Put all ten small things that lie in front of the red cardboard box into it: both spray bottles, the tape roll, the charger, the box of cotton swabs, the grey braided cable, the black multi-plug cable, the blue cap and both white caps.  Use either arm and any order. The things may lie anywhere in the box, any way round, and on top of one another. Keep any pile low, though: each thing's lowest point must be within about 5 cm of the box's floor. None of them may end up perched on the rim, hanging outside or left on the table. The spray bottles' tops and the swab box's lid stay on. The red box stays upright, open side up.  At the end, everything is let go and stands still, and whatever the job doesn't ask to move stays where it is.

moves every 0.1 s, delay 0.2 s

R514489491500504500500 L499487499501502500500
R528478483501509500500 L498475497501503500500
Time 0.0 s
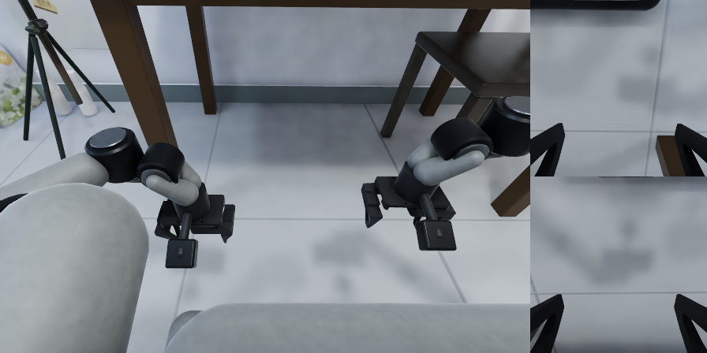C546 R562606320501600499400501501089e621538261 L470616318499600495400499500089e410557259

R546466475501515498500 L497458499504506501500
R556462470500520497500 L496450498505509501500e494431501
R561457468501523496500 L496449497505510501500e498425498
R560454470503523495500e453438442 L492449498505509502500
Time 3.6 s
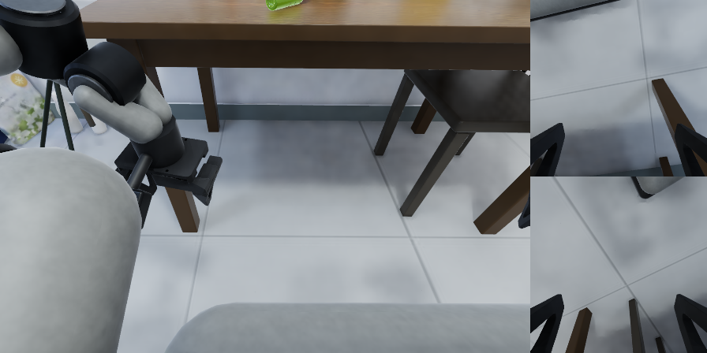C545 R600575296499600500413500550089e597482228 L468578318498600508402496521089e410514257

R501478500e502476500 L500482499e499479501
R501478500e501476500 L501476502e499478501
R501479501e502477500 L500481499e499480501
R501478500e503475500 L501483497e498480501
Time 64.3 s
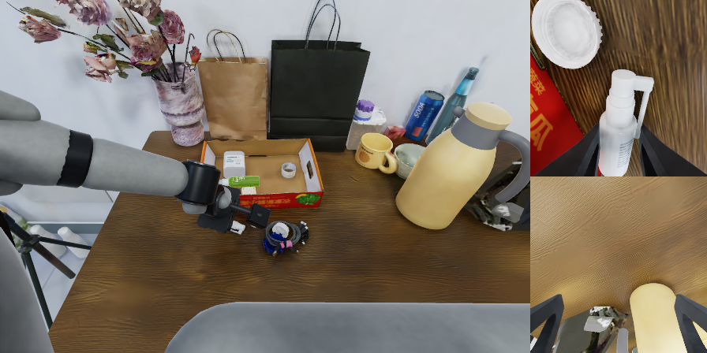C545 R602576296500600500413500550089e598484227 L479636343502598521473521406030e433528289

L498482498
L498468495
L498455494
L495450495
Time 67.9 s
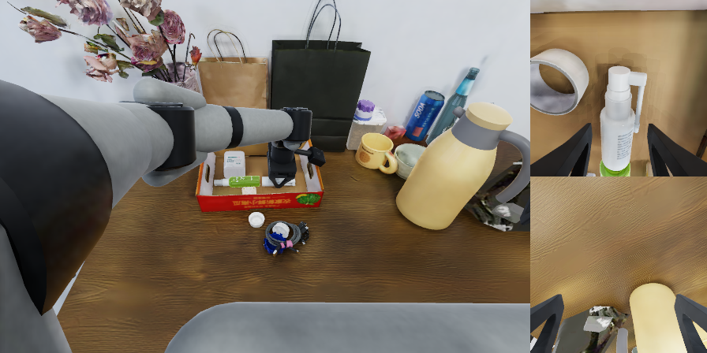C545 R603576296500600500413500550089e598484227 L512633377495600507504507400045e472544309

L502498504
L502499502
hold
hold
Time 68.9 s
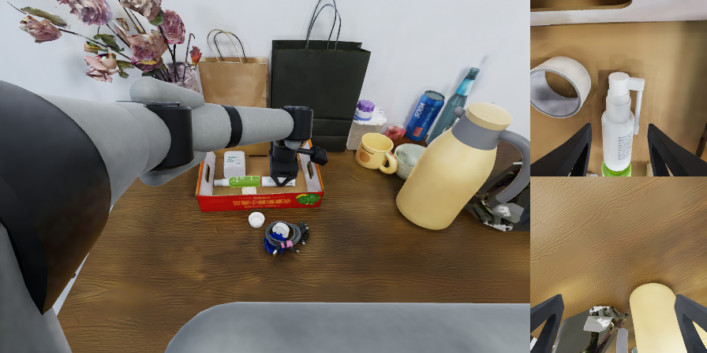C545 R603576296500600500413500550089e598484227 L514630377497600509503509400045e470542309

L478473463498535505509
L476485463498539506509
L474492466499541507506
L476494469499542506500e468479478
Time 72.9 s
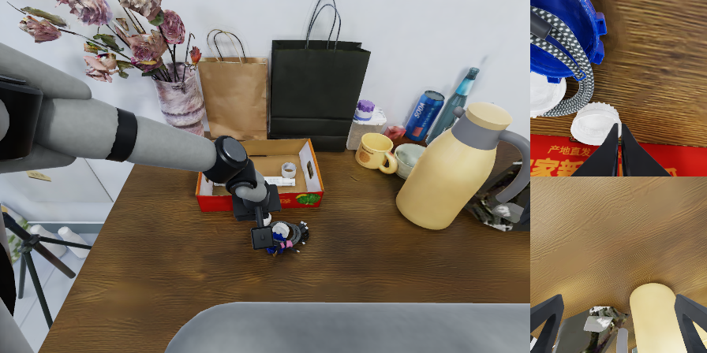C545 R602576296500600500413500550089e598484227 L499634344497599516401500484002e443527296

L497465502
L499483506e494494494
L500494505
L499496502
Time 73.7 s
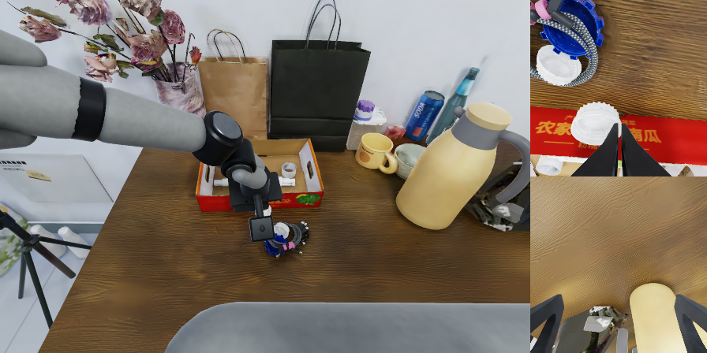C545 R602576296500600500413500550089e598484227 L498621342497599516401499484002e439519291

L500498501
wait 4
L501486510501498499498
L503472520501496499498
L505474542502491497498
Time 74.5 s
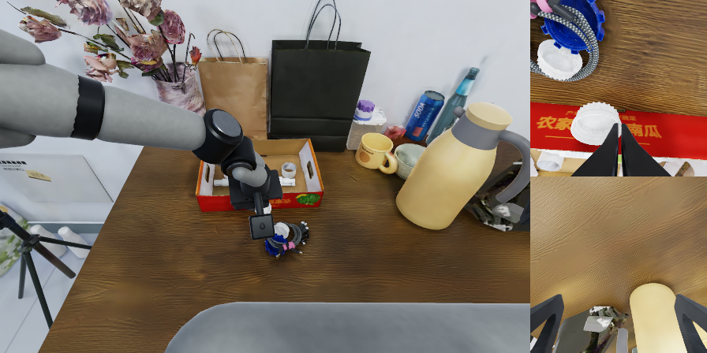C545 R602576296500600500413500550089e598484227 L498619343497599517401499483002e439519291

L505484559503487497498
L508497562502485496498
L513506555500486495498e520532526
L513514555500487495498e524538526
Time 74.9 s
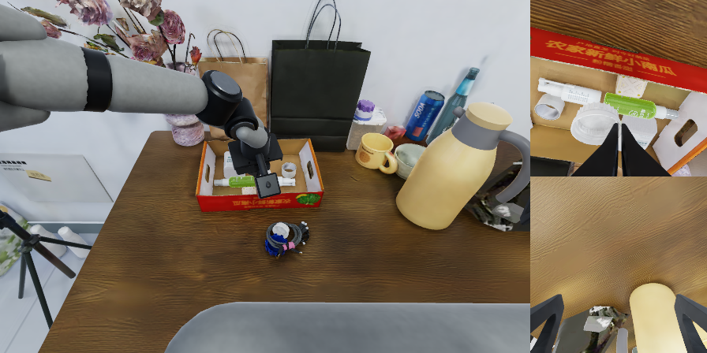C545 R602576296500600500413500550089e598484227 L498609362497598522405504470002e443520295

L511520555500488495498
L509535539499492497498
L511543527499496498498
L511544514
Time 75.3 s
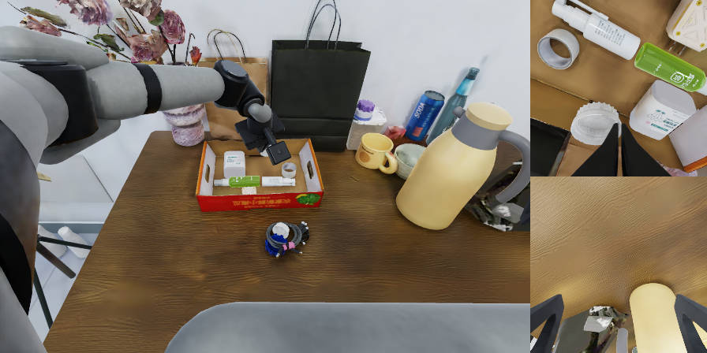C545 R602576296500600500413500550089e598484227 L500613386498597523413510452002e453532304

L511539507
L510528503
L508520503
L505510500500501498517
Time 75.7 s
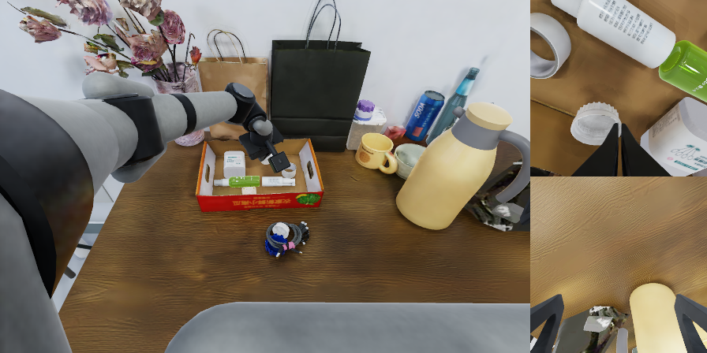C545 R603576296500600500413500550089e598484227 L501628392498597522414509450002e463543308

L502504498500501498517
L501501498500500499514
hold
L501501499e496503499
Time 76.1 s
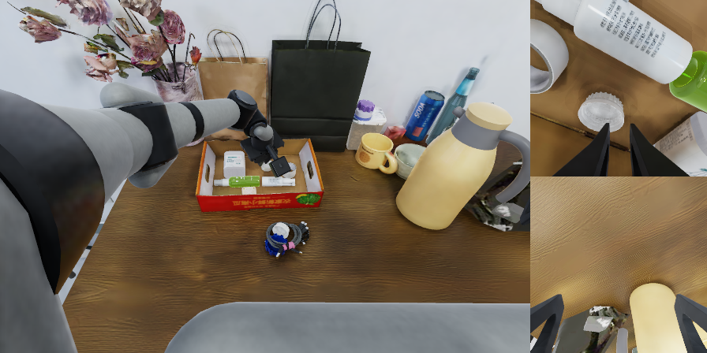C545 R603576296500600500413500550089e598484227 L502631393499597522414510451017e466545309

L501502498e496503499
L500503498
L499502499
hold
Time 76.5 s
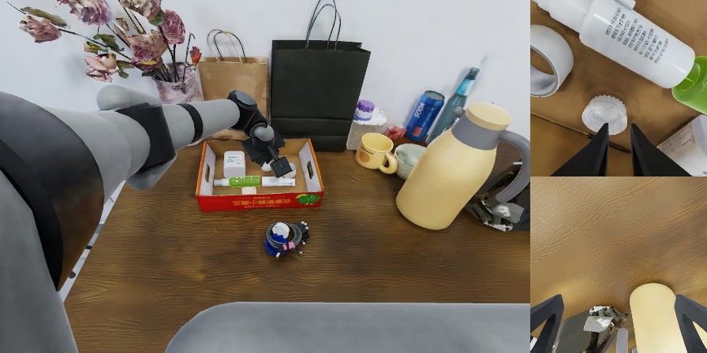C545 R603576296500600500413500550089e598484227 L502632393500597522413511451018e465546309

hold
L499482497
L495465493
L496453477499510501500
L498449465498518502500
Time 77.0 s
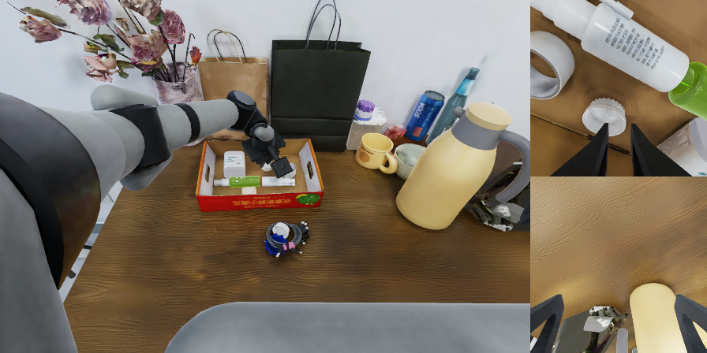C545 R603576296500600500413500550089e598484227 L503629390501598521413511451018e462544308

L505466446495530503540
L510481438494537503540e476481486
L511492438493540503540e483491491
L509497442493541502538
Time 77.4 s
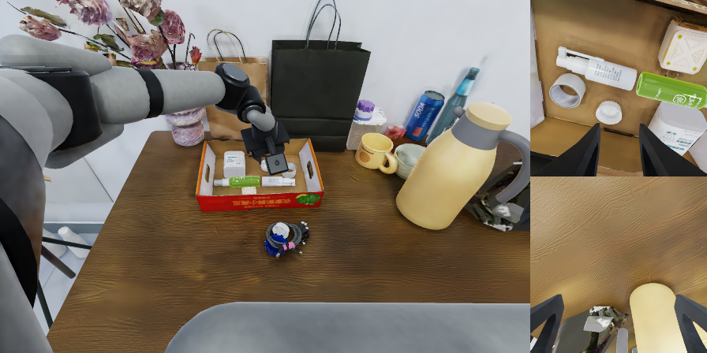C545 R602576296500600500413500550089e598484227 L505614374504599516402507480041e451532303

L509498442493540502527
L511497439493540502512
L511500445495534502500
L509503453496526501500
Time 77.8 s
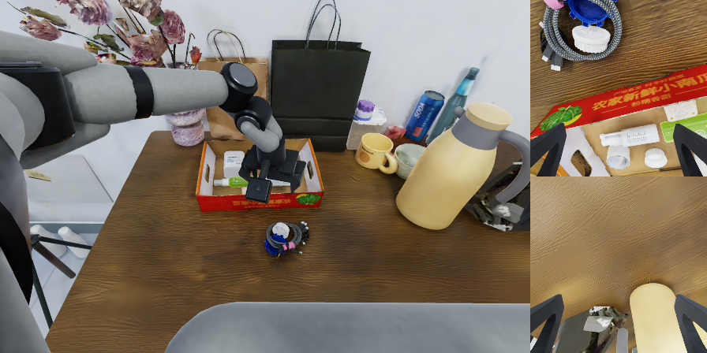C545 R602576296500600500413500550089e598484227 L510614349506600501407505536087e447530301

L504513472497514501500e497515500
L502519488499505500500e497521501
L500516498
L500504500
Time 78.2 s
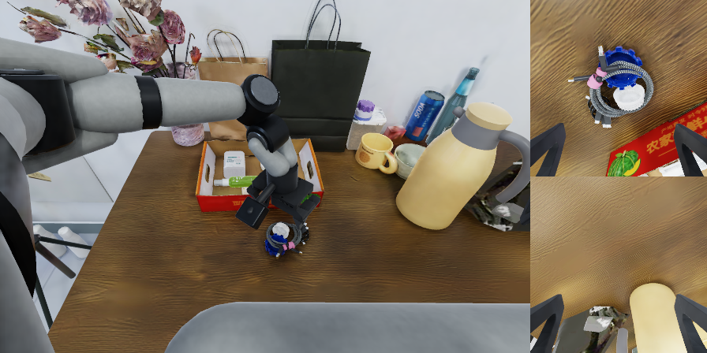C545 R602576296500600500413500550089e598484227 L513617333504600495422506562087e446532301

L501497503
L501496503
L500497503
L500497503
L500497503
L500498502
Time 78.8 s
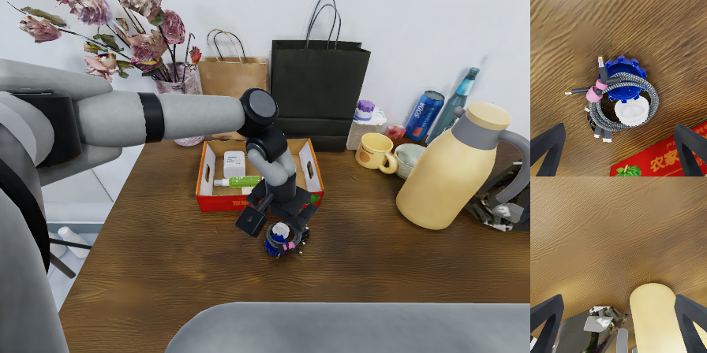C545 R602576296500600500413500550089e598484227 L513620331504600494422507562087e446536301

L500499502
hold
hold
hold
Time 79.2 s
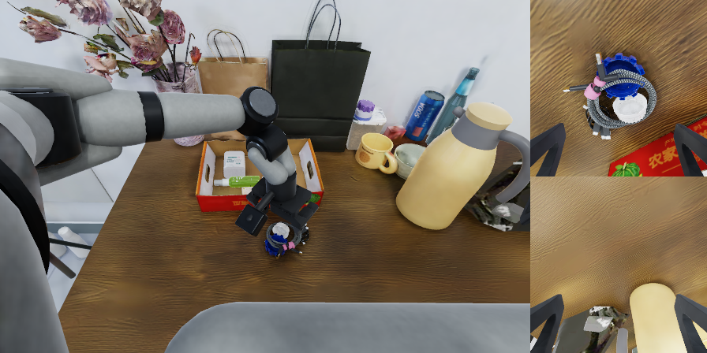C545 R602576296500600500413500550089e598484227 L513620332504600495422507562087e446536301

L501513501500500501500
L501526502501500502500
L503534498
L504534494
L504526494
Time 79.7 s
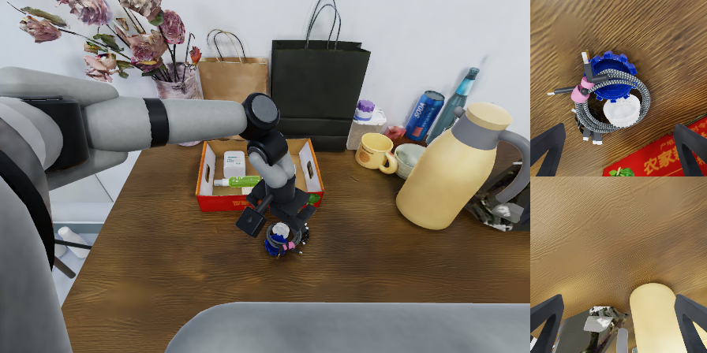C545 R602576296500600500413500550089e598484227 L513625334502600497422503563087e447539302

L504519494
L505510495498500499460
L504505496498499499460
L502502497499499499460
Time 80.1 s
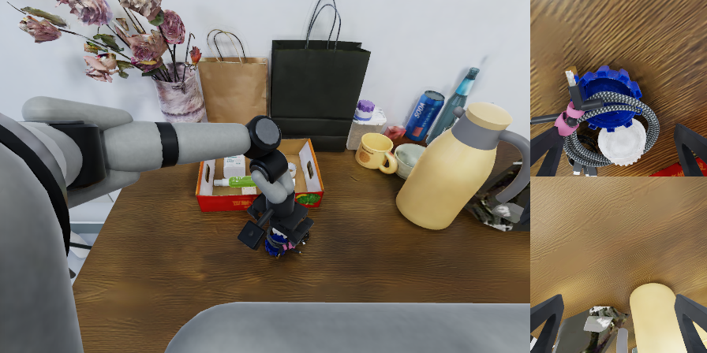C545 R602576296500600500413500550089e598484227 L513633333500600497422502563081e448546302

L502502497499500499460
L502502496499500499460
L501502496499500499460
L500487497
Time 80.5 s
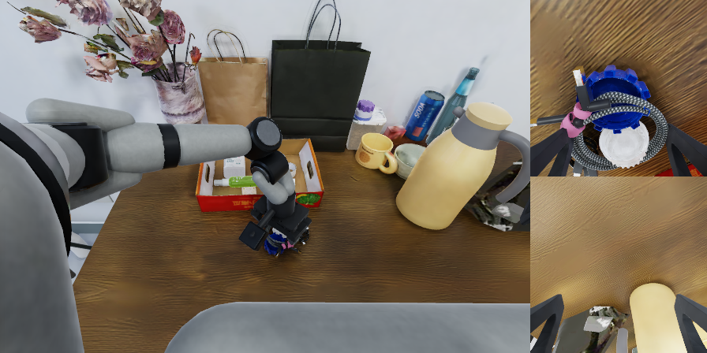C545 R602576296500600500413500550089e598484227 L513634334501600497422502563072e448546302

L501472498
L498457502
L494451506
L494469504e496482498
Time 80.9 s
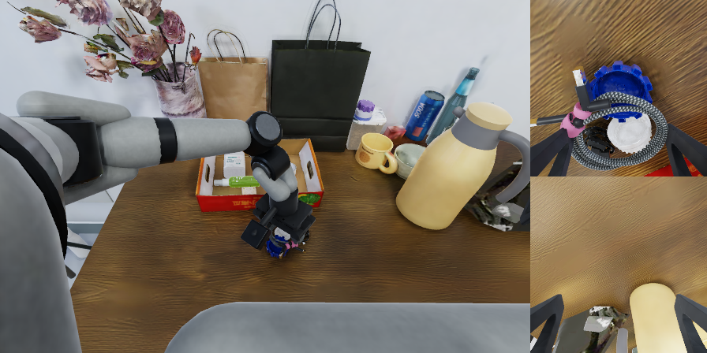C545 R602576296500600500413500550089e598484227 L515628332504600495422506562072e447543302

L495488503e497496499
L497500499
L498500498
L498499499
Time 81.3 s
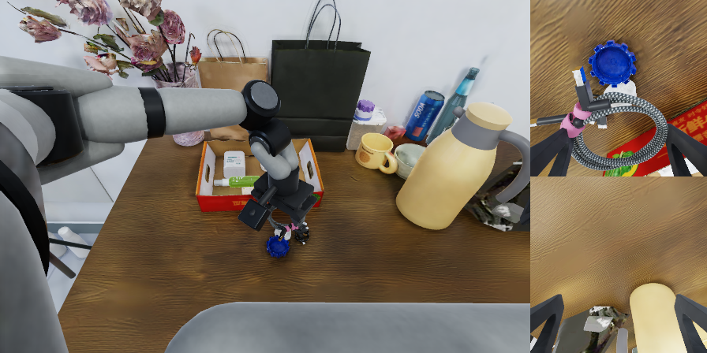C545 R602576296500600500413500550089e598484227 L514618334503600498422504562072e446536301

L498499499
hold
hold
hold
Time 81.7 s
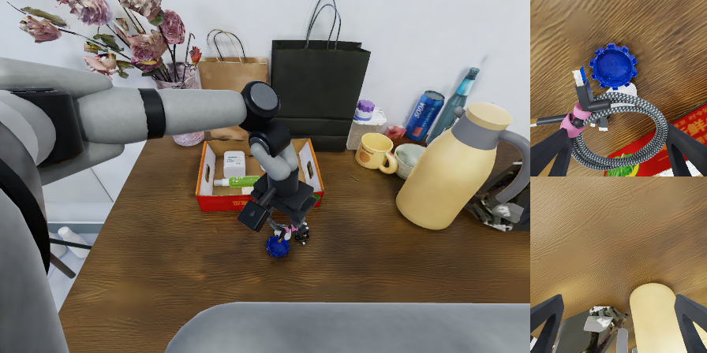C545 R602576296500600500413500550089e598484227 L514618334503600497422504562072e446536301

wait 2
L497491517501491500490
L495482534503482499490
L491484558507470499490
L492488569509464498490
L491495572510459498490
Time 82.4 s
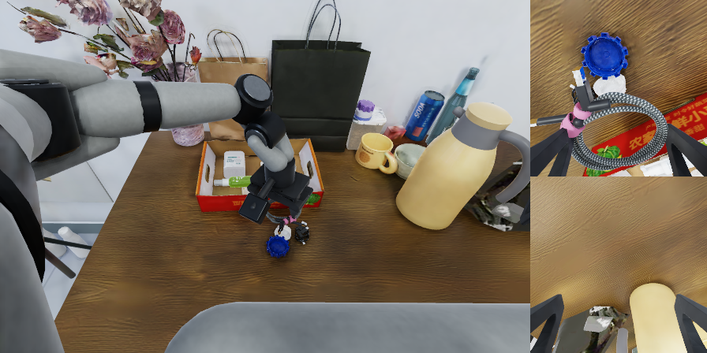C545 R602576296500600500413500550089e598484227 L512615341504600498413504549072e446534301

L495497569509459497490e506515506
L497501568508461496490e512523510
L496510565507462496490
L498526552505472498490
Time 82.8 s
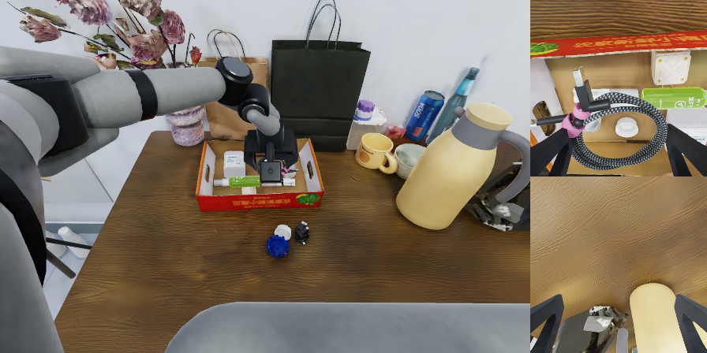C545 R602576296500600500413500550089e598484227 L507611371503599515400504494072e449535303

L502536543504482499490
L506539527502492498490
L510539514
L510529506
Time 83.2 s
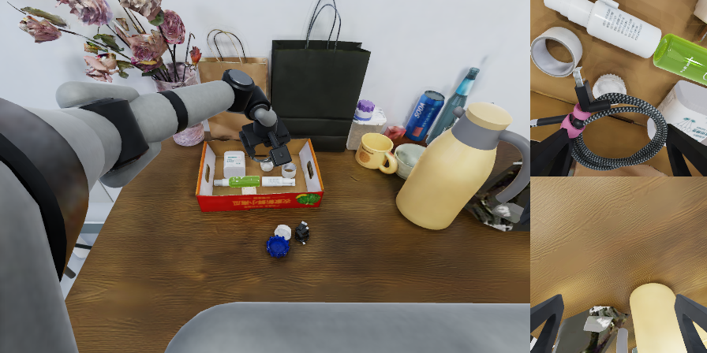C545 R603576296500600500413500550089e598484227 L503621392497598522409507459072e459545308

L510520504
L506509502501501499517
L503502500501500499517
L500500499500500499516
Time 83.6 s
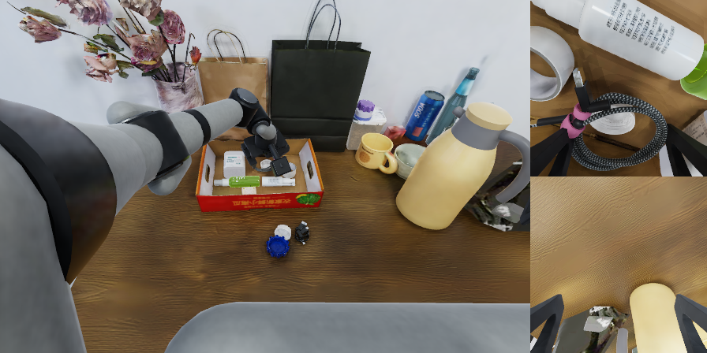C545 R603576296500600500413500550089e598484227 L504632395498598522410507458072e468550310

hold
Le497504499
Le497504499
hold
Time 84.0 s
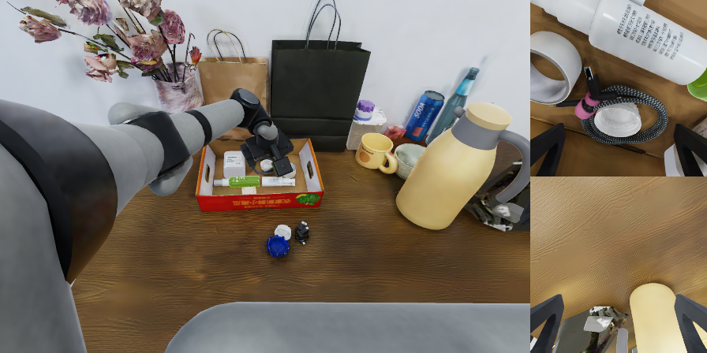C545 R603576296500600500413500550089e598484227 L505632394499598522409509458087e468550310

hold
hold
hold
hold
